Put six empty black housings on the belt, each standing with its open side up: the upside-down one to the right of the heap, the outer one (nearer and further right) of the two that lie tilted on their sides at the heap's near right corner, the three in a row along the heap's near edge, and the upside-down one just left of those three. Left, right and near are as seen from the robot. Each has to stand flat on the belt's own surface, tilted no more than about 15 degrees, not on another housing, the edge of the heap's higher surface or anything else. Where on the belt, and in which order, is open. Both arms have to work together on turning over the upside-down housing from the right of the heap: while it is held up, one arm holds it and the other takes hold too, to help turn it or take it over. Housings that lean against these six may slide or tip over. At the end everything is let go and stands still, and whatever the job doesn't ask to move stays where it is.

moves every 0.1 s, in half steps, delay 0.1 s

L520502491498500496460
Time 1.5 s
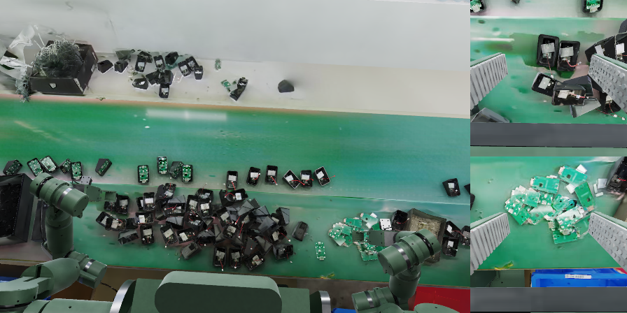C562 R606768321503596529600498494086e610755273 L390767352502596529600499495088e382751296

L539506482496500494460
L567510470493502490460
L590512459491504486468
L604512452491502484487
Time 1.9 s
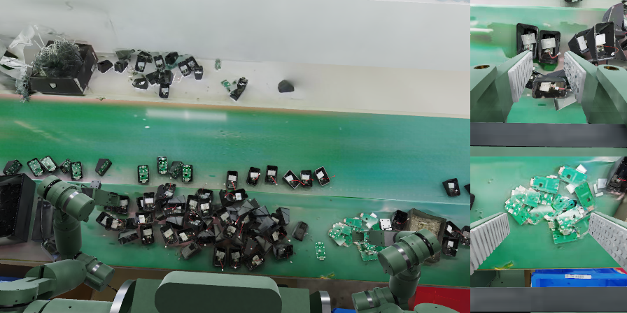C562 R606768321503596529600498494086e610755273 L401769346508597525600493494032e389752295

L610512450491502482500
L610512450489504483500
L609510448489504485500
L611510448489502485500
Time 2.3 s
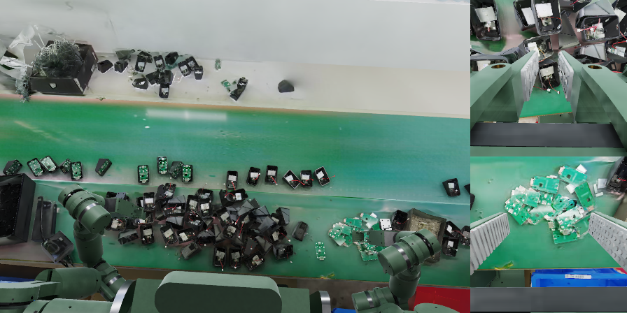C562 R606768321503596529600498494086e610755273 L425771336521596517598480493024e404754289

L609510448489502483500
L609510448489504483500
L609510448489504485500
L607510448489502485500
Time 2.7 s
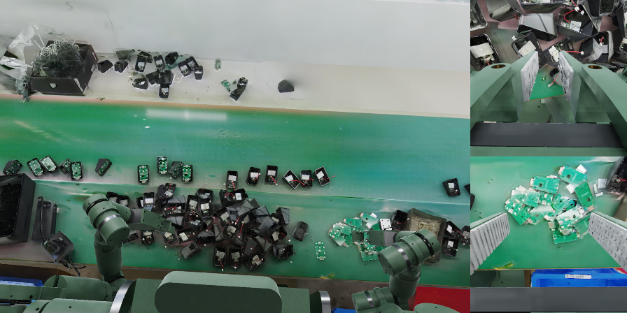C562 R606768321503596529600498494086e610755273 L450773325534594509594467493024e416756280

L607512448489502483500
L601518449489504485500
L596522451489502487500
L568522464493502490500
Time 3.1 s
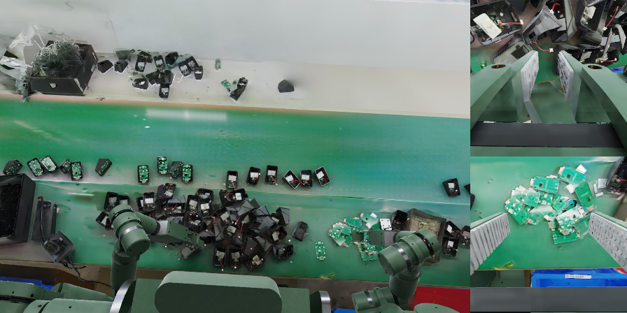C562 R606768321503596529600498494086e610755273 L473776314545589501589455495024e423756268

L541520476496502492500e485510479
L519512489e486506495
L502504498
hold
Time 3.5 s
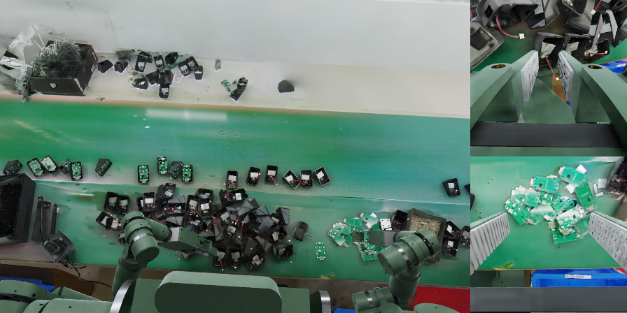C562 R606768321503596529600498494086e610755273 L481779310550587499587450495024e422758263

hold
R480500507504506506460 L500508498501500516500
R463502514511512511460 L500516498502500530500
R429504522519522523460e474520455 L504528500504502532500
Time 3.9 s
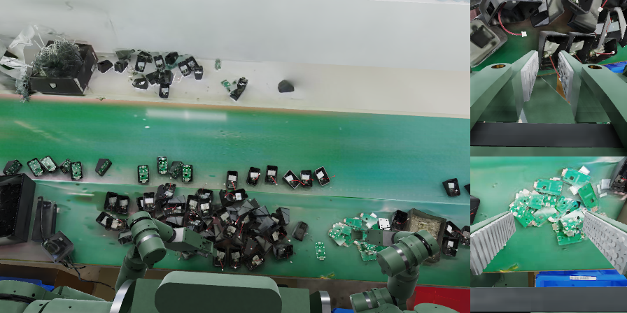C562 R603768322501595532600502491067e608756271 L481781309542591499591458495024e423757265

R401506529524530533467e458528428 L506540500504502534500
R391512516516538543487 L508538500503500520500
R384516504509546554500 L510534501
R397520485497544560500 L502522500
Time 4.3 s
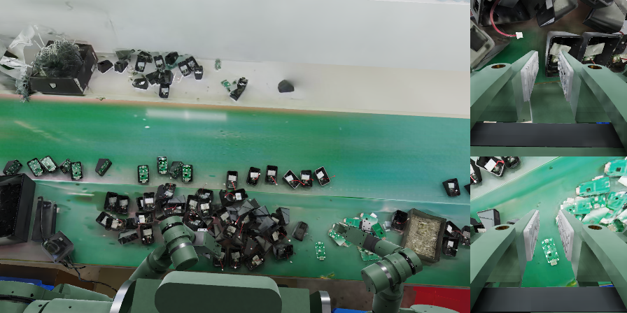C562 R582769328486587548588533467023e596761256 L483789310525597501597475494024e426755269

R412522467487538565500 L498508498
R426520460479536565500 L500502500500500500476
R435522451474534567500e400476435 L500502500500500500476
R445520453475530565500e417474442 L500500500500500500488
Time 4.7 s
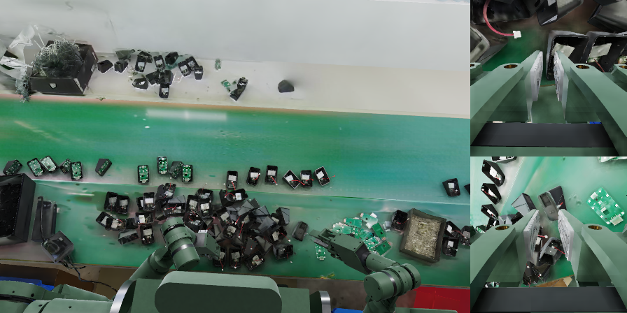C562 R563773321459578547549563439023e576760236 L483791309525597501597475494007e425756268

R453520450473526562500
R470514462478520545500 L500480500
R481508475486514529500 L500460500
R491506488493506514500e510498469 L504440502500500492500
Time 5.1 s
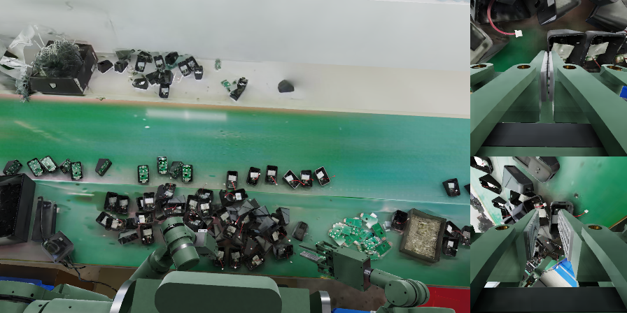C562 R554777312438564544511563423023e563756227 L483788309524597500597476494001e426755269

R500502498e527504473 L504426502499500484500
R502502496 L504436502499500482500e505492522
L504450502499500480500e493498520
L500474502501500490500
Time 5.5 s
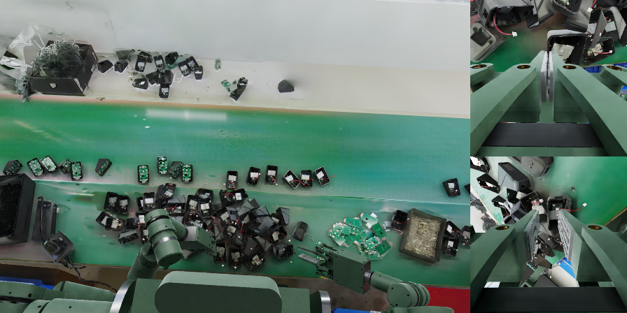C562 R554777311436563544507562422023e565756223 L484774309536593499593464494001e430752272

Re509500489 L500496500
Re509500489
hold
hold
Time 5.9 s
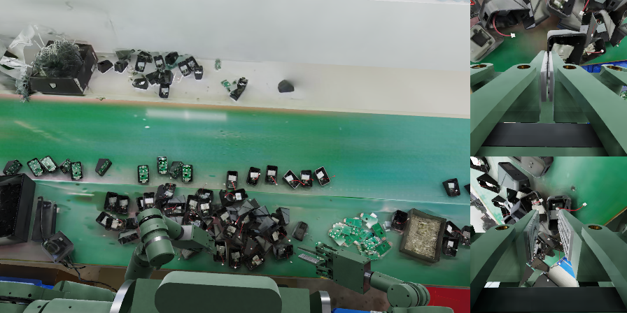C562 R553777311436563544507562422023e566756222 L484772309538592500592462494001e429752273

hold
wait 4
R486510509492502500500 L489482515498496500500
R473520519484502499500 L479466527498492502500
R465526524484500499500 L461454556500486504500
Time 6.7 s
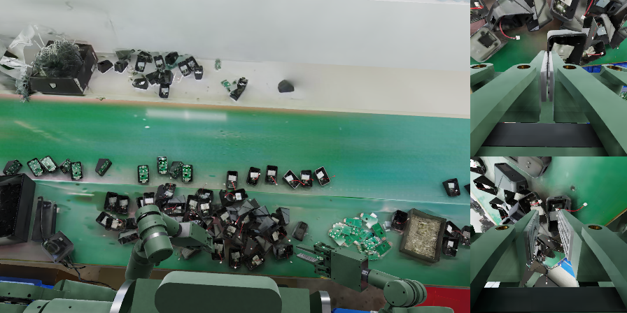C562 R552779312436565541506558419023e566756224 L482770311537593500593463497001e431750276

R459532528486500499500e505504518 L442448579498482506500e499464586
R465530522492500500500e508502498 L433462594498480506500e473470594
R475526511 L422478606500478506500
R486516505 L420490606500480506500
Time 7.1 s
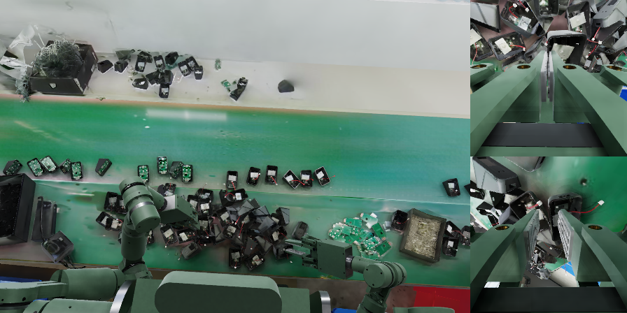C562 R545785317436568536506551414023e566757227 L470762326533594503594467509001e430744290

R496506500 L419496604500480506500
R500502500500500500477e519504489 L419498604498480506500e437478567
R498500500500500500477e523504489 L419498604498480506500e431474566
R500502498500500498488 L415498605498478506500
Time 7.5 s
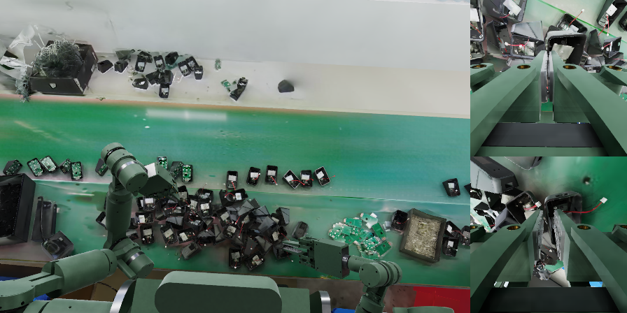C562 R543787318436568536506551414011e567757225 L451761352528596507592472526001e418738306

R500500500500500500492 L417500603498480506500
R499486486500500500492 L419510602498480508500
R499474474500500500492 L419518602498478508500
R499454474e508500496 L421534596498480506500
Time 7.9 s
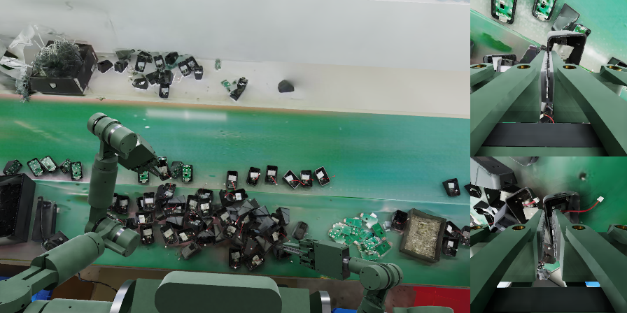C562 R543785316437568536506551414008e568757224 L433763376521597510588477541001e406732316

R499438474e513506511 L425546592498480506500
R499442488 L428560586496478506500
R500448500 L430572582496480506500
R500472504 L445574563498484506500
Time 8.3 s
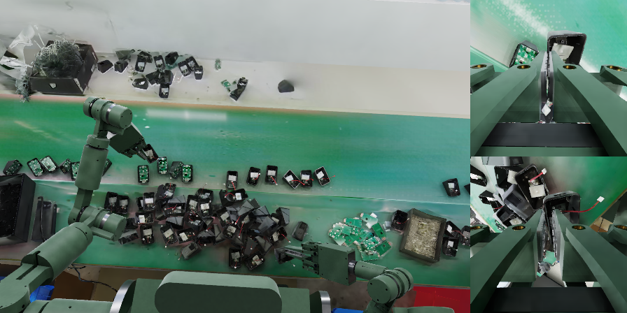C562 R542774311436568536506551414008e569757227 L419773394516598511582481554001e397726322

R500494504 L458572546498488506500
L477560523498494502500
L494546504
L500526498
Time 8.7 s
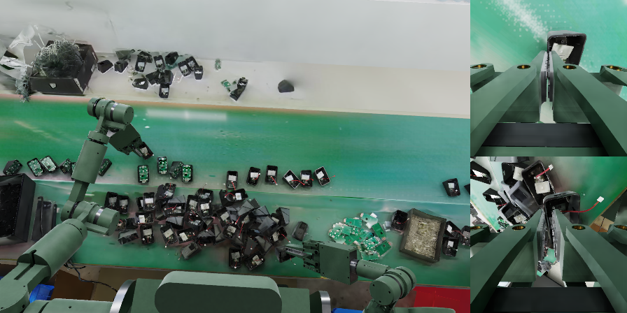C562 R542771312436568536506551414008e569758230 L409789405512599511577484562001e393724324

L500506498
hold
hold
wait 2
R511498517496506502493 L500500500500500500524
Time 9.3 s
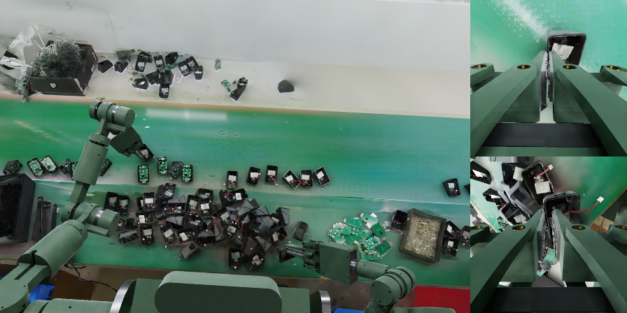C562 R542771312436568536506551414008e570758231 L409791405512599511577484562001e393724323

R522498535492512504493 L500500500500500500524
R542496566486522507493 L498478498500500500520
R557496591480530509493 L498460498500500500505
R566494605479534511493 L513444481502504500500
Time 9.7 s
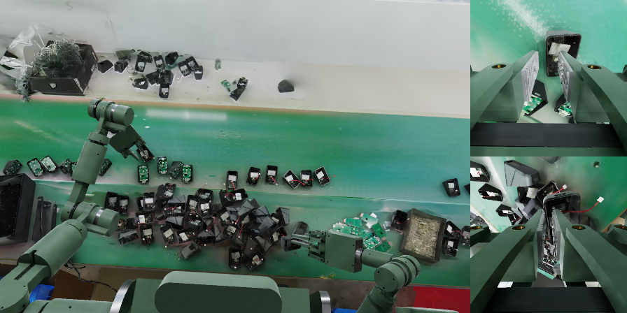C562 R548771320438569537495545411008e571760241 L409789404512599511577484562023e393724323

R570494610477538513493 L528432462502508498500
R570494612479538513493 L551440441502514494500
R570494610479536513493 L568446422502518494500
R570496610477536513493 L576456414502518494500
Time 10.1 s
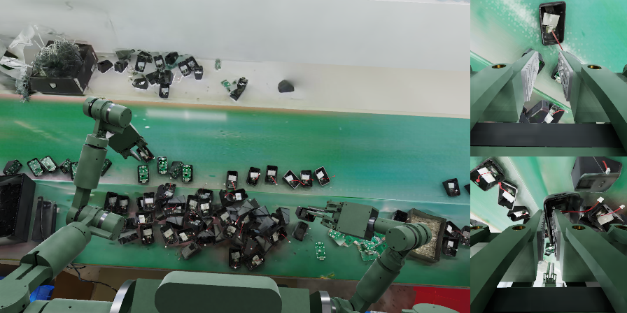C562 R565770346443570542462523410008e579758267 L417774393515598511582482555023e397727321

R570496610477536511493 L578462414504518494500
R570500608477536511493 L579474410504518494500
R570504608475538513493 L581482408502518494500
R570514608475538513493 L581490408502518494500
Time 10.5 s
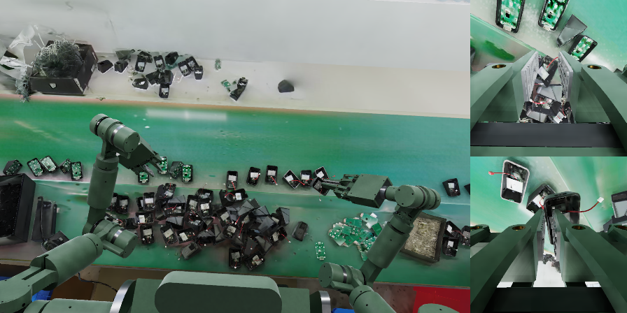C562 R580770371448573544436502423008e587751286 L434766374520597510588477542023e407735314

R570522606477538513493 L581496406502518494500
R567536601477538513493e535450560 L581500404502520494500
R563546599477536513493 L581502406502520492500
R548552578481528511493 L581504406500518492500
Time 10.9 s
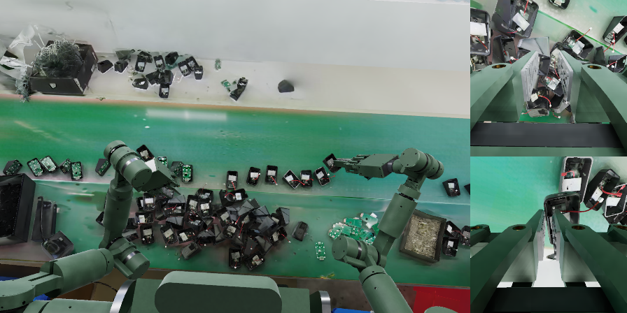C562 R594776392454576545419484444008e594742299 L450765355525596509592473530023e416741305

R539560554484520507495 L581504404500518494500
R519556527492510502500 L579502404502518494500
R504546506 L579502404502518494500e514520459
R500500500 L500500500500500500500
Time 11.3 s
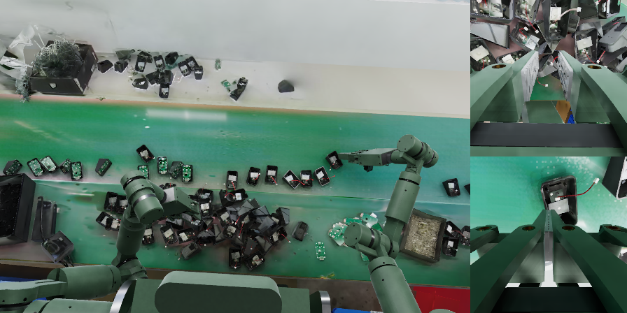C562 R602789405456578544412474460000e601735305 L470765332532595506593468514023e425746293

R500500500500500500500 L500500500500500500500
R502506506 L528498470
L509500487
hold
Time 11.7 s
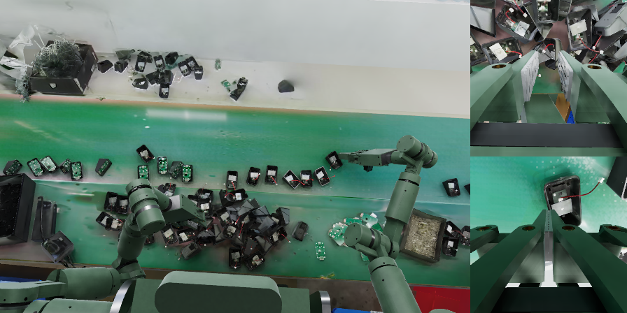C562 R602789405457578544412474460000e601735305 L472766329533594505594467512023e425747291

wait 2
R496494494497494488540 L540512454500510496500
R491488488493488478540 L577524410502520494500
R487484487491486472540 L571544410502520494500
R487482487490484466532 L560558425502518494500
